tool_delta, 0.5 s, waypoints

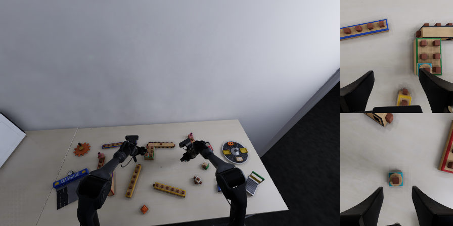R 148 909 463, -14 97 21, 83 0 56, 48. L -206 876 476, -2 92 40, 100 1 3, 78. Camera 971, 2 72 69, 100 -2 0

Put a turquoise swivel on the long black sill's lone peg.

R500499504500500499501 L489565502497487502501
